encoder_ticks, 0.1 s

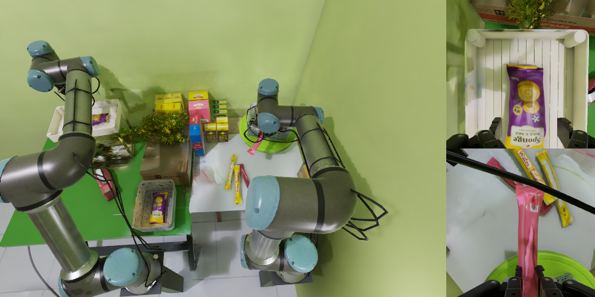R joints 82 -87 105 -111 -92 29, 520 -251 217, 4 -4 -100, 60 80 -1, 18. L joints 102 -58 52 -84 -90 -84, 675 578 315, 0 0 -100, -100 -9 0, 70. Camera -135 -48 1098, 56 -1 -83, -6 -100 -2
2983,1064,3244,784,1003,2379,18,3206,1392,2639,1092,1026,1096,70

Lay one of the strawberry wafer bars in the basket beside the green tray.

2968,1145,3141,817,988,2632,18,3206,1392,2638,1092,1026,1096,70
